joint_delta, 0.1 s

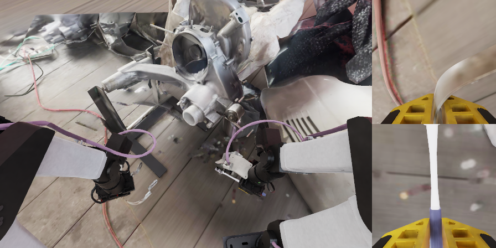R joints -10 95 23 -16 -4 -63, 180 -249 98, 4 7 -100, 80 -60 -1, 10. L joints -21 107 33 -17 1 -33, 198 151 82, -3 0 -100, 21 -98 -1, 6. Camera 50 -2 726, 51 -11 -86, -12 -99 6

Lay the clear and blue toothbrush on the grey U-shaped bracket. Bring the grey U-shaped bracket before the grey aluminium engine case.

R500500500500500500493 L422483496502497376494
